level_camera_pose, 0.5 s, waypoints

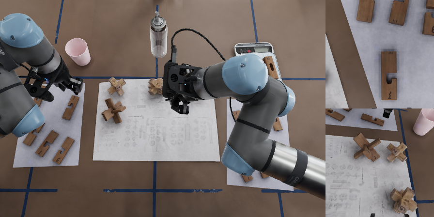R 27 669 295, -45 86 24, 7 -24 97, 42. L -305 743 338, 0 100 0, -96 0 29, 46. Camera 809, 1 94 34, 100 -1 0
R507667324455586524507476597042 L424686335500600500404500529046

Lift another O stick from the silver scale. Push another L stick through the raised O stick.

R554666338480597511569506573042
